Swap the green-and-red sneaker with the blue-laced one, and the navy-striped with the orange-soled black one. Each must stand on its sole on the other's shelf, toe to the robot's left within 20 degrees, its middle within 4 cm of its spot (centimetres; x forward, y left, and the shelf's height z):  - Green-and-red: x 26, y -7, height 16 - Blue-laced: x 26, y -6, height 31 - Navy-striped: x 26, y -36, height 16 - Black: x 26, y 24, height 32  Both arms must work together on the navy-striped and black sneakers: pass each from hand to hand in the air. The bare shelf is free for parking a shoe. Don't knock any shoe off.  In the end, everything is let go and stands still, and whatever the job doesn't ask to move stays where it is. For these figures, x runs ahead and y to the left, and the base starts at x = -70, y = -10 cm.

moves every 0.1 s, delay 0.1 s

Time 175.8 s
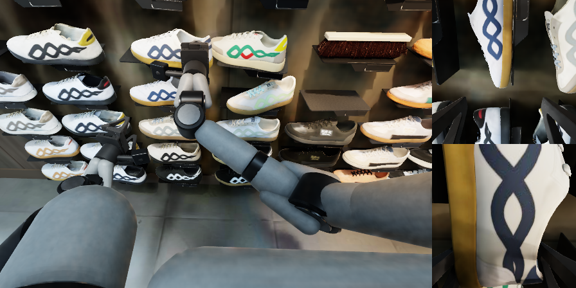C547 R488570399500503600500400503068e545586293 L437615372526498597501600502073e423591246

R500482469503500501490 L537504490499506500500e519521485
R499489467503500501490 L534503490499504499500
R504496470 L535504491499505500500
R507498469 L536503492499505501500
R506497468 L535502492499505501500e519516490
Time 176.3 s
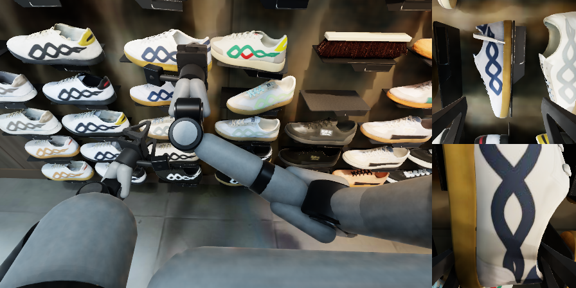C547 R487567386501502600501400502068e551589291 L454616368535498594501600501073e428596241

R514505476501498501490 L535501491499505500500e522518489
R525511485502496501490 L535502491499505499500
R530517489502497500490 L535502492500505500500
R531522494501497500490 L535501492500505501500
R530520497501496500490 L533501492500504501500e516510494
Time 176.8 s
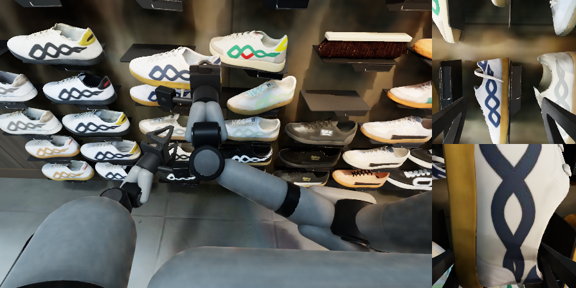C547 R495575375495502600501400502068e563594285 L471616363543498590501600501073e434602238

R532516499502496500490 L533501492499504501500e517511494
R522509500 L523501494499503500500
R521510499502498500490 L519500495499503500500
R524510498503496501490 L518501496500503501500
R532515499502497501490 L523500495500504500500
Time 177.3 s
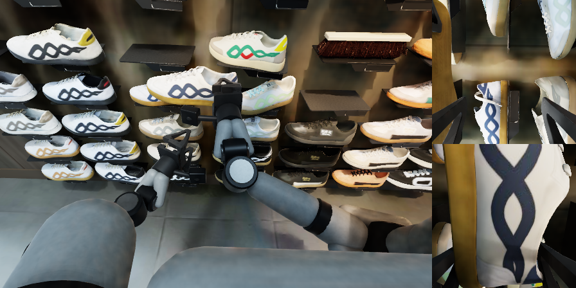C547 R506585374488502599500400502068e576597276 L483617360547499588501600501073e439605236

R523513500 L515499497e512506497
R520512498501497500490 L506497499e512506496
R522508498503495501490
R533514499503497500490
R522512499
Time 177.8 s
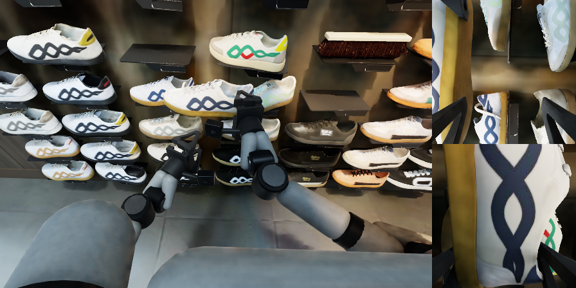C547 R518594374482502598500400502068e586598268 L488617359550498587502600501073e442607235

R518511497502497501490
R521508498503495502490
R532514500503496500490 Le508504497
R522511499 Le509504497
R519511498501497500490
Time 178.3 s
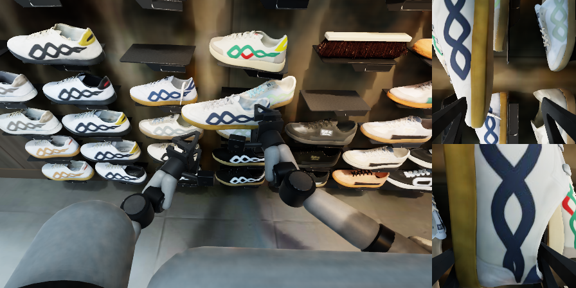C547 R530604372477503597499400503068e595596261 L488617359550499587501600501073e443607235

R520511499502496501490
R527513500502498500490
R522512499501498499490
R511504499
R509499501503498501490e498506491 Le508503498
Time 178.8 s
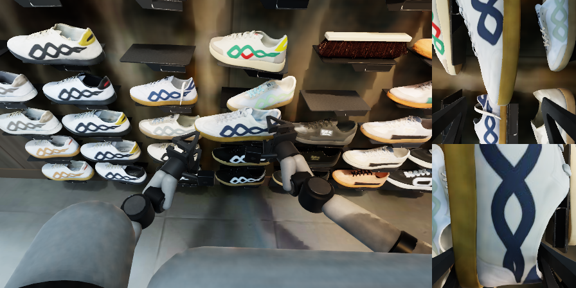C547 R539613371472504596499400504068e600594257 L488617359550499587501600501073e445608235

R510498502503499501490e496508489 Le509504498
R510501500
R504501499501498501490
R505498500502498501490
R508496502e497505493
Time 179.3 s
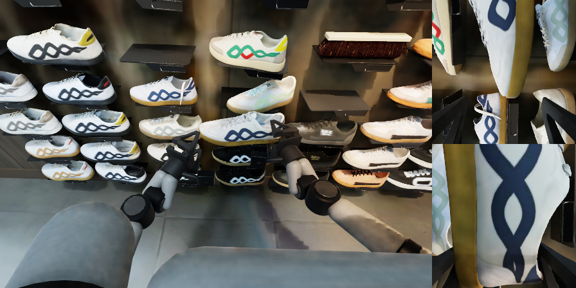C547 R542616370469504595499400504068e600596253 L488617359550499587501600501073e446609234

R508497502e494508491
R505499501
R500498499501498501490 Le508503499
R502494502 Le507503499
R502492502e497503498
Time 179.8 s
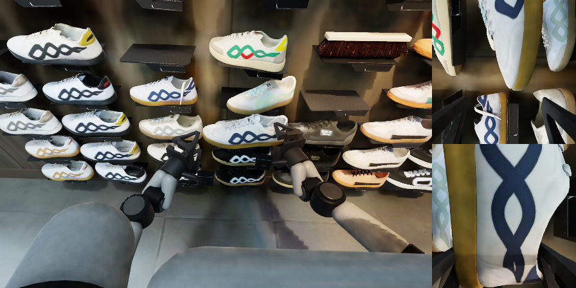C547 R545618370468504595499400503068e599598251 L488617359550499587501600501073e447609234

R501492502e496503498
R500493502
R498493501
R498494501
R498495501
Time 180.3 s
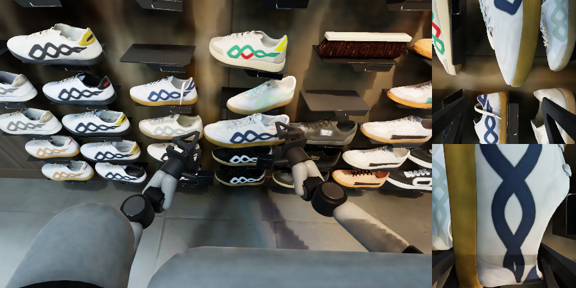C547 R546618371468503595499400502068e598598250 L488617359550499587501600501073e448610234

R500497501
R501497501
R501498501
hold
hold
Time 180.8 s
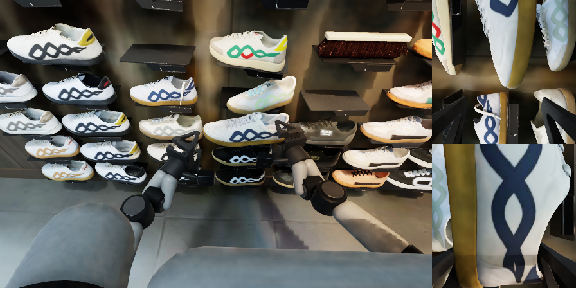C547 R546617371468502595500400502068e598599250 L488617359550499587501600501073e449610234

hold
B500496499
B500491500
B500486500
B500483500
B501482500
B501481500
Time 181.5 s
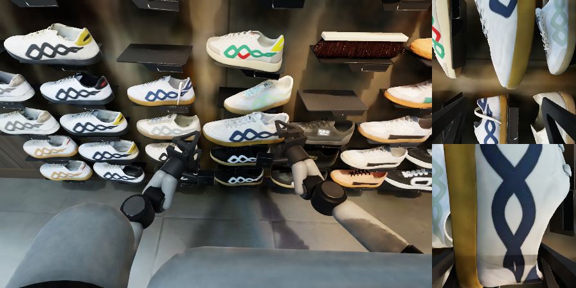C547 R546611370469501595500400501068e597593249 L488611358551499586501600501073e447604233

B501481500
B501481500
B501481500
B501481500
B501481500
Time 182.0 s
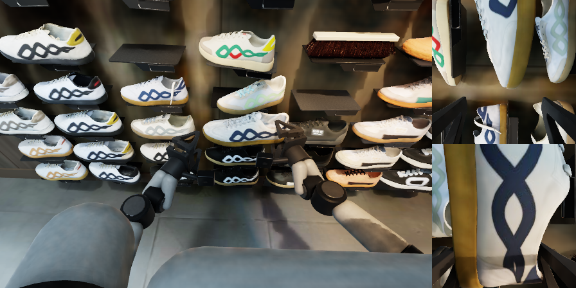C547 R547612372468501595500400501068e600594251 L490613360550499587501600501073e450605235

B501481500
B500481500
B500481500
B501481500
B501481500
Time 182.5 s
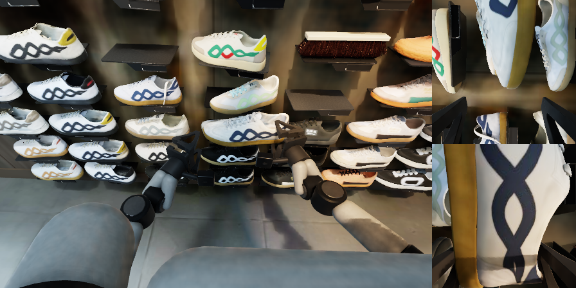C547 R542616374467502595500400502068e595598254 L485617362549499587501600501073e446610237

B501481500
B501481500
B501481500
B501481500
B501481500
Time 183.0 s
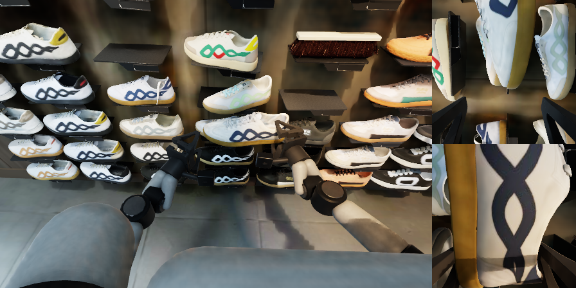C547 R546614372468502595500400502068e598596252 L488615360550499587501600501073e449607235

B501481500
B500481500
B500481500
B501481500
B501481500
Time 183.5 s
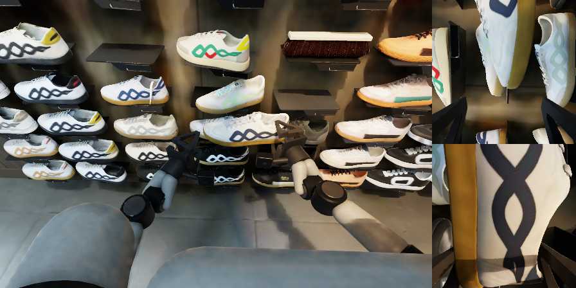C547 R544610373468502595500400502068e597592252 L486611360549499587501600501073e447603235

B501481500
B501481500
B501481500
B501481500
B501481500
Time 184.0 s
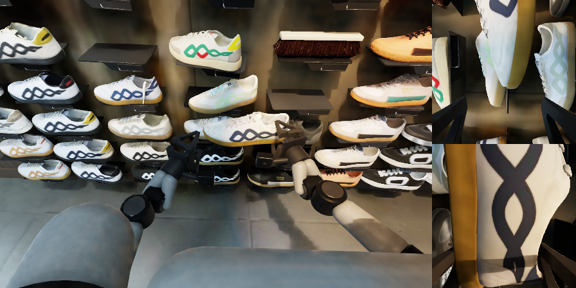C547 R549610369469502595500400502068e601592248 L491610358551499586501600501073e451603233

B501481500
B500481500
B500481500
B501481500
B501481500
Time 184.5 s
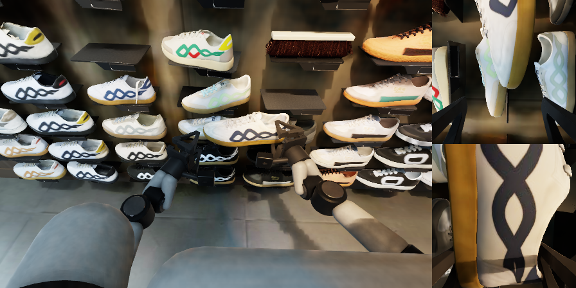C546 R547610371469502595500400502068e598592250 L489611359551499586501600501073e448603235

B501481500
B501481500
B501481500
B501486500
B501491500
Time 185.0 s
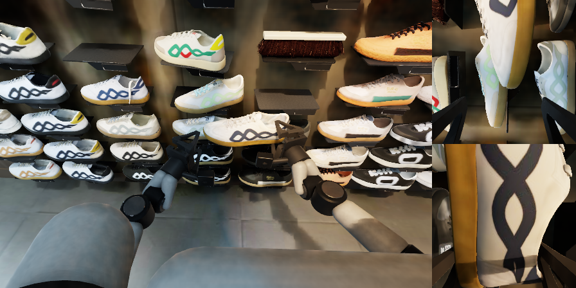C547 R549611370469502595500400502068e600593249 L491611358551499586501600501073e450604233

hold
hold
hold
hold
hold
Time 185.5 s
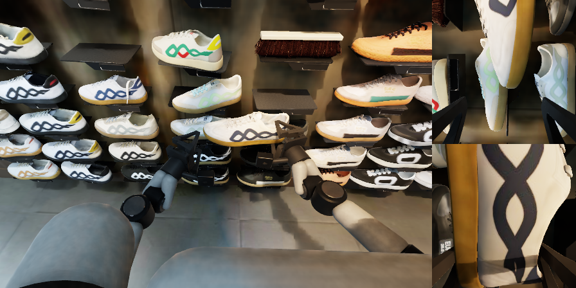C547 R548616370469502595500400502067e599598249 L490616358551499586501600501073e450609234

R500499499500500500486
R500499500500500500486
R500499500500500500486e491509492
Re481518484
R498497499e474522481
R494500497e470522482
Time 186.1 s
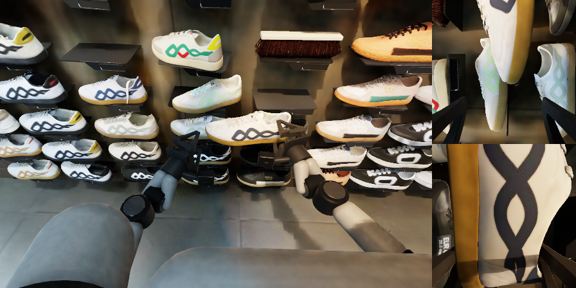C547 R549615370469502595499400502067e595601246 L490616358551499586501600501073e450609234

Re467521482
R505499501e463521482
R503501499e460520483
R502503498e456519484
R504504499e454517487
